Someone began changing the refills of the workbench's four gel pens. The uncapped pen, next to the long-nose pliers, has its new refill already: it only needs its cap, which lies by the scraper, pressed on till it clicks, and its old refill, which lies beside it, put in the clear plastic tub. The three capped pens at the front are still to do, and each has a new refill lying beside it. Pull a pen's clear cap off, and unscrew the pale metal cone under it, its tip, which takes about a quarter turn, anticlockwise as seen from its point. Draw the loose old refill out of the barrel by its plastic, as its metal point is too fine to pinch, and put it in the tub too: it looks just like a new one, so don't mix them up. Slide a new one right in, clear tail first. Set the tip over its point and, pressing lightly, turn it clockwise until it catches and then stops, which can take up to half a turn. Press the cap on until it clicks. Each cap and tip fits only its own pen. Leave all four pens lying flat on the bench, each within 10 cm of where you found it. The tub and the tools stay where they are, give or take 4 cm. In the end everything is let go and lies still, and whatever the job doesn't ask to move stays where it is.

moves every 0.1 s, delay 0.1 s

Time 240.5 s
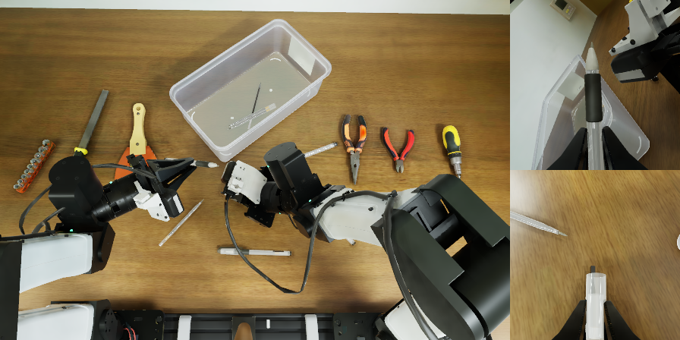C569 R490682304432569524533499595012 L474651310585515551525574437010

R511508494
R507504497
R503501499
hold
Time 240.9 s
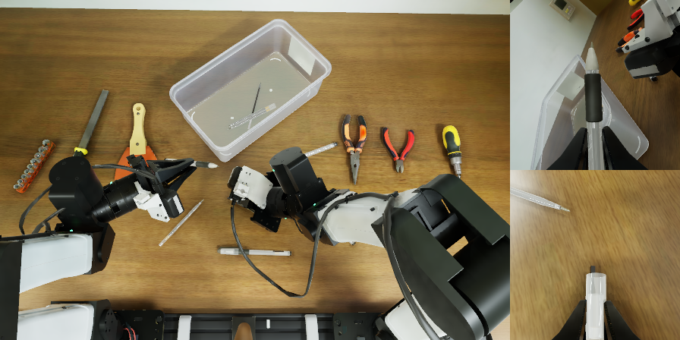C569 R493685302434571523533501594012 L474651310585515551525574437010

hold
hold
R500498501
R500498501
R500498501
R500498501
R500498501
R500498501
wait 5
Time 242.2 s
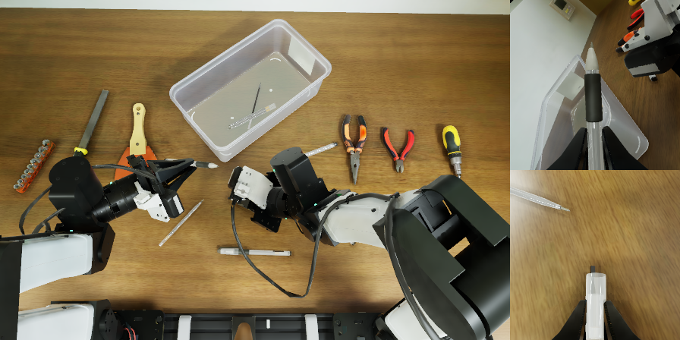C569 R493684302434571523533500594012 L474651310585515551525573437010

R500500500501500500517
R500500500501500500517
R500500500500500500513
hold
hold
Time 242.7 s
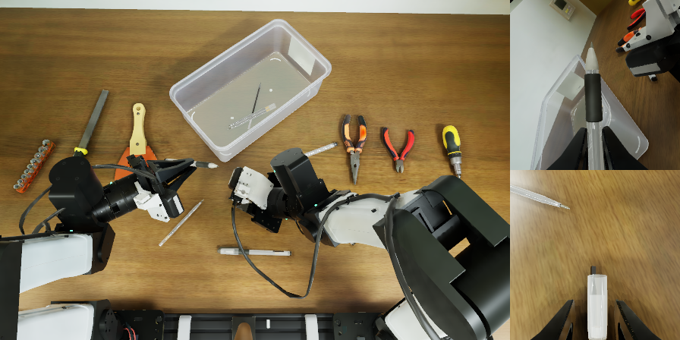C569 R494685302434572523533500594027 L474651310585515551525573437010

hold
R499497501
R499495501
R499487501
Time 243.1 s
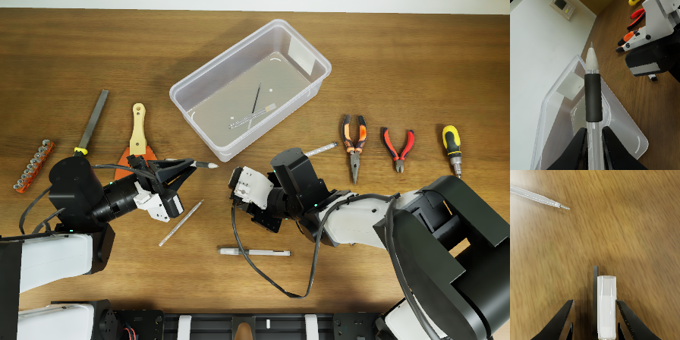C569 R494684302434571523533500594027 L474651310585515551525573437010

R499481500
R497464503501500503494
R495450506501501505494
R491431509501503511500
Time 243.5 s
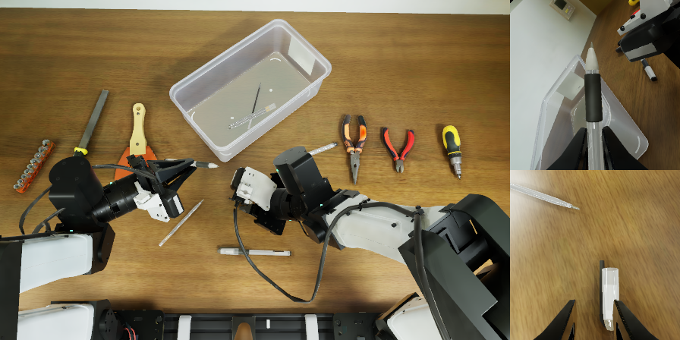C569 R496679300435573522533502594024 L474651310585515551525573437010

R488418510500505516500
R488414507498507519500
R489414505496507521500
R486434505494506518500
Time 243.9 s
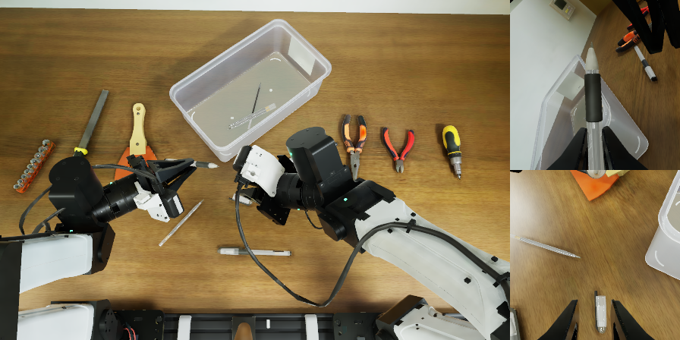C569 R494652302426562528539505592022 L474651310585515551525573437010

R484453505494504514500
R481478505493502508500
R479491505495501505500
R475498507496500504500
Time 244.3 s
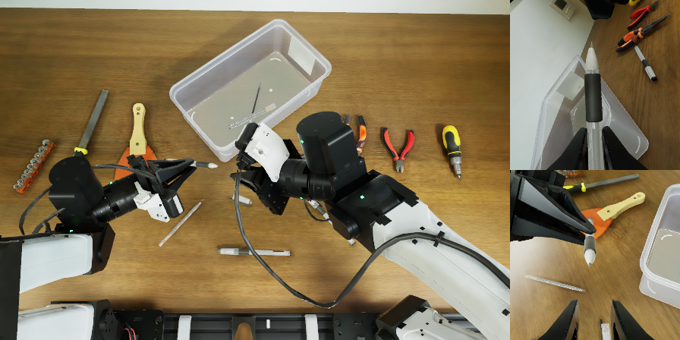C569 R492643304422555530542511590022 L474651310585515551525574437010

R473505507497500502500
R480503506497500501500
R486499505
R490494505
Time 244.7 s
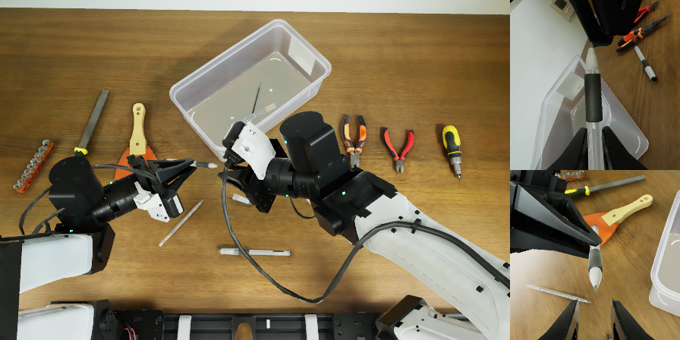C569 R487645305421554528541513590022 L474651310585515551525574437010

R490494505
R490495504
R490495504
R493496503
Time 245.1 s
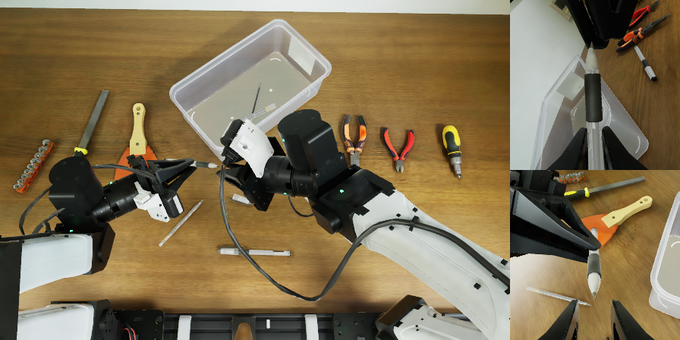C569 R486645305421554528542514590022 L474651310585515551525574437010

R496497502
R498499501
hold
hold
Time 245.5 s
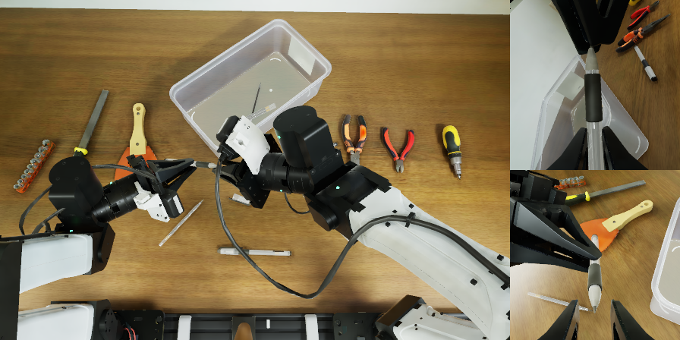C569 R485644306420554528542515590022 L474651310585515551525574437010

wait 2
R497501500 L501501500
R495503501 L501502500
R494505502
R495505502
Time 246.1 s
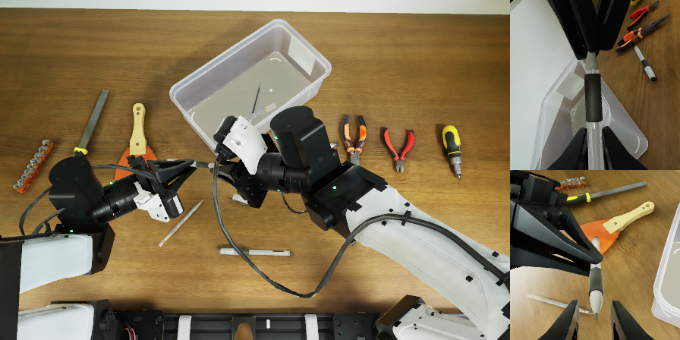C569 R483644306420553528541514590022 L474651310585515551525574437010

R497503501 L501502501
R499501501
L501503501
L501502500
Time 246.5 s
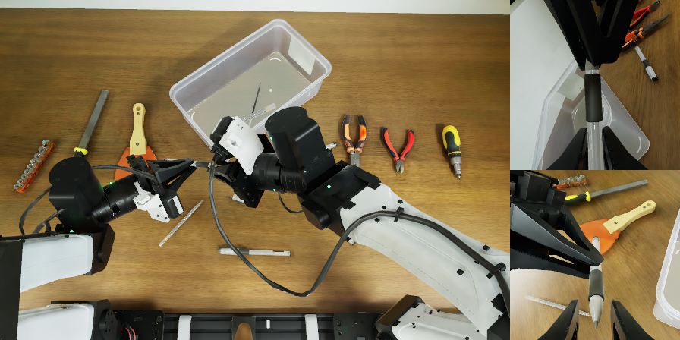C569 R482645306420554528541514590022 L474651310585514551525574437010

hold
hold
hold
R500501500500501500478
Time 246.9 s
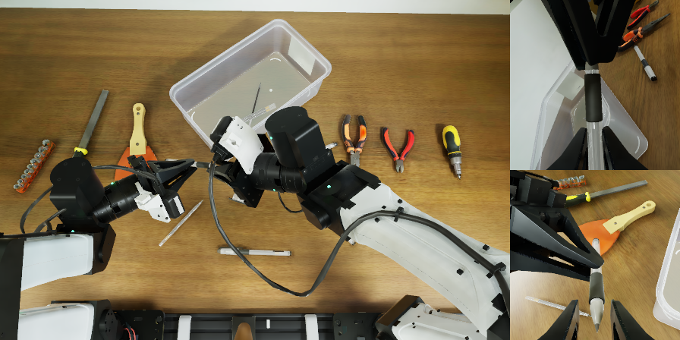C569 R482645307420554528541514590022 L474652310585515551525574437010

R500500500500501500478
R500501499500500500494
R500501499500500500494
R500501499500500500494
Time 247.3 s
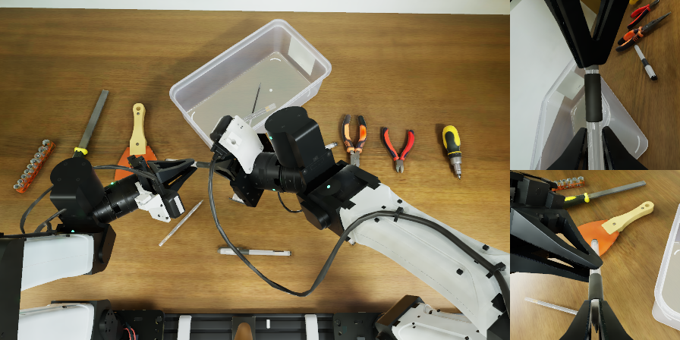C569 R482645307421553529542514590007 L474652310585515551525574437010

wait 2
R501501499514491495494
R501501499528481491494
R501501499541474487494
R501501499547470485494
R501501499550468484494
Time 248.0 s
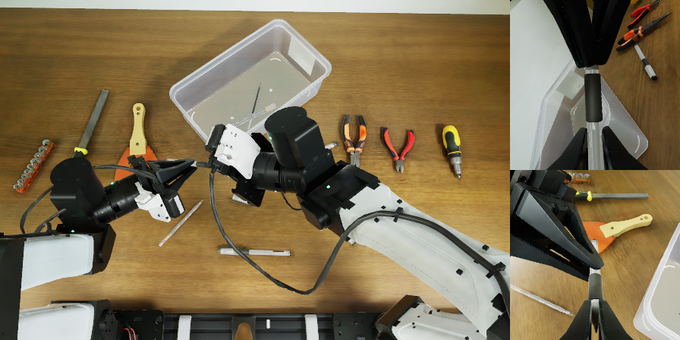C569 R482645307420553529528490595007 L474652310584515551525574437010

R501500499551467483494
R502500499552466483494
R502500499553466483494
R502500499552466483494
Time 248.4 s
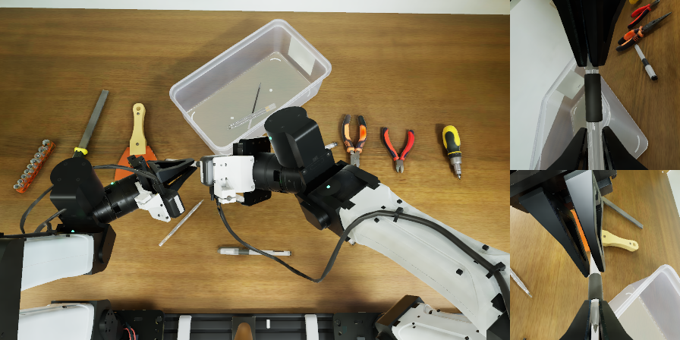C569 R482645307420553529493444583007 L474652310584515551525573437010

R502500499552466483494
R502499498552466483494
R502499498552466483494
R502499498538475488494
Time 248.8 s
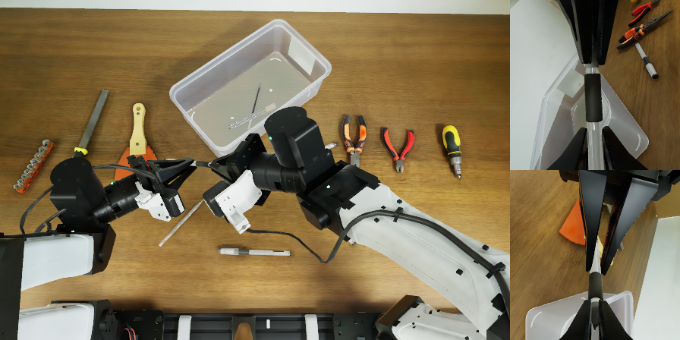C569 R482645307420553529460418540007 L474652310584515552526573437010

R502499497523484493494 L501499498
R505497496512491496494 L501499498
R508495495506495498494 L501499498
R511493494504496499494 L501499498
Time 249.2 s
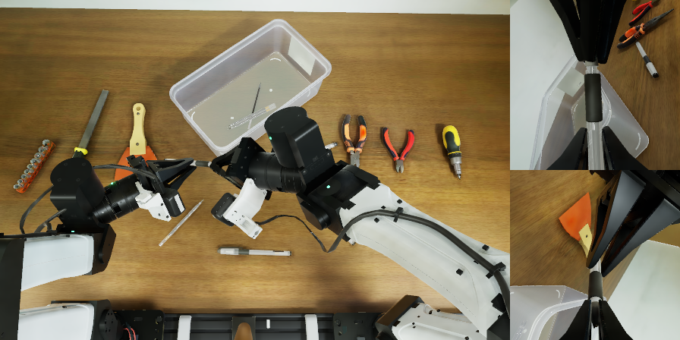C569 R482646307421553529448416513007 L474652310584515552526573437010

R513491495503497500494
R514490494502498500494
R516489495 L498500503
R513491497 L498500504
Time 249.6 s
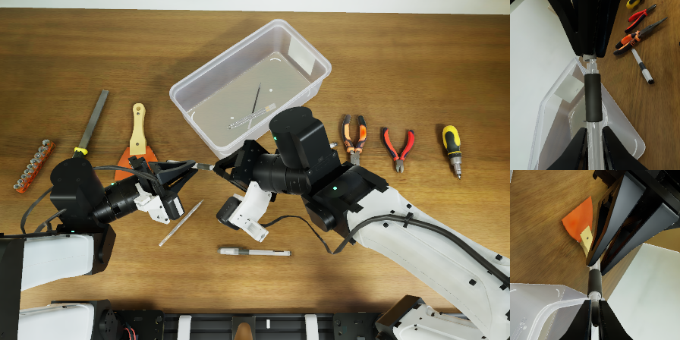C569 R484644305421554528447416511007 L475651309586514549524573436010

R509496497 L498500504501497501491
R507501496 L498501504501497501491
R507502496 L498501504500497501491
R507502496 L498501503
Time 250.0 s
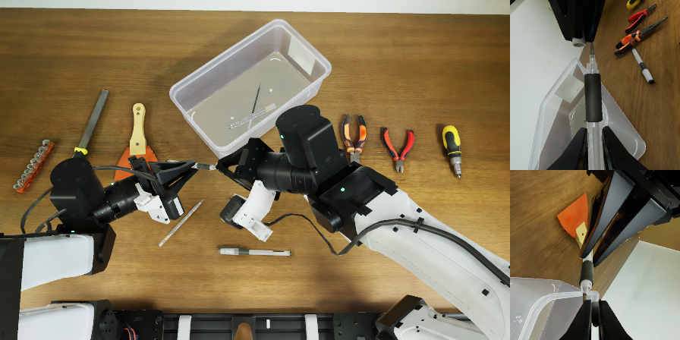C569 R485642305420553529448415509007 L475651309585514550525573437010

R507502496 L499501502
R506502497
R504503497
R503505497
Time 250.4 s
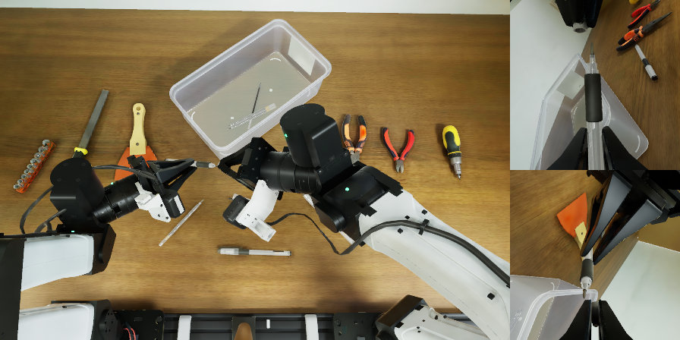C569 R486641305420552529448415508007 L474652310584515552525574437010

R502505498
R502503499
hold
hold
